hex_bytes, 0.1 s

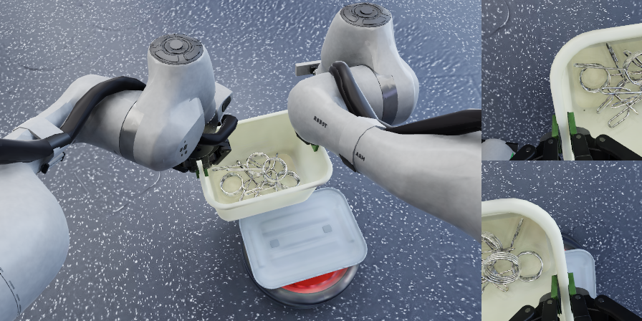R 172 676 412, 0 100 -1, 97 0 26, 12. L -84 673 345, -1 100 -1, 97 1 26, 12. Camera 957, 0 88 48, 100 0 0

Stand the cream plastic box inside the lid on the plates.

6DA88D804800800800FFF6DB889804800800800FFF
